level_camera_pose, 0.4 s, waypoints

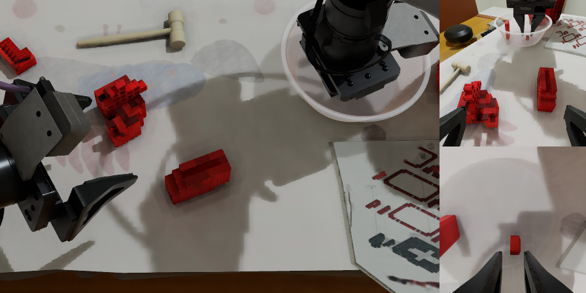R 159 663 394, 9 99 7, 41 2 -91, 19. L -89 609 289, 79 36 49, 52 3 -86, 88. Camera 699, 4 90 43, 100 -4 0
R540666349509599507541502409019 L478652322579536549552503414088

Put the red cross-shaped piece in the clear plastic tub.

R540654348511599504541499409019 L475652321579538548552499414089
